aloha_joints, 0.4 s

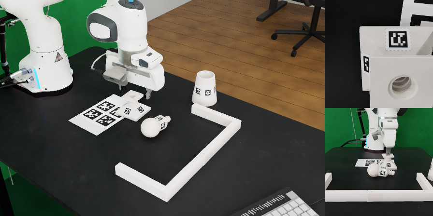R joints -7 6 10 -163 -8 169 -37, 353 36 92, 0 0 -100, -100 -5 1, 79. Camera 1065 -803 740, -49 68 -55, 81 58 0
[-0.115, 0.105, 0.176, -2.846, -0.145, 2.955, -0.654, 0.99]

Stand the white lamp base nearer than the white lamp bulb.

[-0.105, 0.089, 0.186, -2.879, -0.149, 2.973, -0.639, 1.00]
